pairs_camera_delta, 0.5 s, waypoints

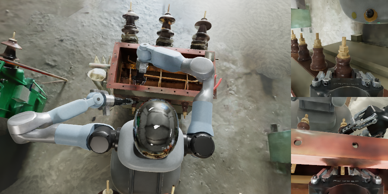R -62 -38 1191, -20 75 63, -98 -14 -14, 24. L -67 38 1179, 74 7 66, -67 11 74, 41. Camera 1701, 2 -30 -95

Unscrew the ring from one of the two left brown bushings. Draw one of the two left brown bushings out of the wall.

R: position x=+0 y=+0 z=+0 rotation rx=+0.5 ry=+0.2 rz=+0.3 grip=-24 | L: position x=-1 y=+1 z=-1 rotation rx=-2.6 ry=+19.6 rz=-5.4 grip=-41
